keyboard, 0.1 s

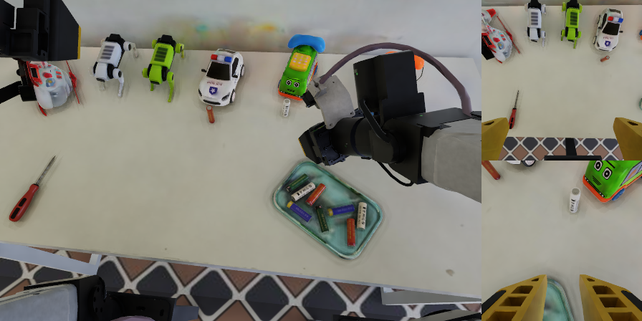R 120 467 280, -33 80 50, 85 2 52, 29. L -252 232 264, 6 89 45, 100 -2 -8, 94. Camera 545, -3 89 45, 100 4 0

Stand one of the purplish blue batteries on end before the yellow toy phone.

R> d2 r1 s12 k3 q6 l4 x6
